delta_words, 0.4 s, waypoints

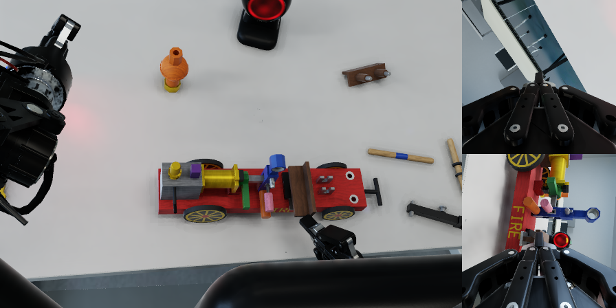R 257 792 260, -55 26 79, -15 -97 22, 0. L -138 640 470, 1 46 89, -50 77 -40, 0. Camera 883, 15 89 42, 99 -16 0

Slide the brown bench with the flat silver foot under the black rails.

R left 1 up 1 away 11 tipaway 0 L right 0 tipaway 0
